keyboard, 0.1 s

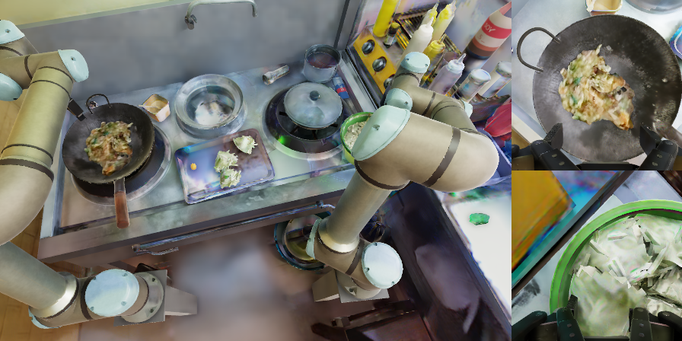R 470 922 687, 0 100 1, -54 1 -84, 51. L -636 760 626, 1 100 0, 83 0 -56, 87. Camera 1051, -2 88 47, 100 2 0

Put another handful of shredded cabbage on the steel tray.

R> r20 x40
